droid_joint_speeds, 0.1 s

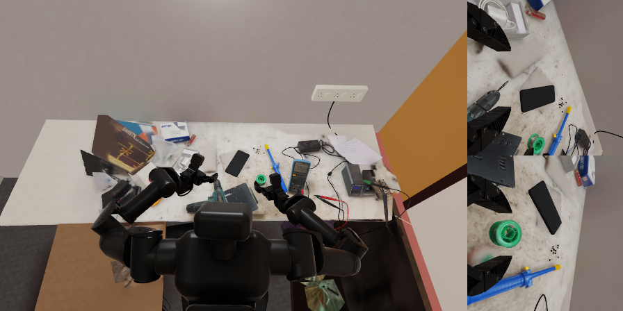R joints -6 -55 38 -111 -55 19 -20, 476 -203 42, 76 28 -59, 35 -94 0, 79. L joints -29 47 -41 -118 69 51 27, 493 92 131, 63 -40 -67, -53 -85 0, 98. Camera -133 -11 1322, 51 -2 -86, 0 -100 2

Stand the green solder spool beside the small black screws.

[-0.13, 0.18, 0.08, 0.26, 0.11, -0.02, 0.11, 0.24, 0.00, 0.00, 0.00, 0.00, 0.00, 0.00, 0.00, 0.08]
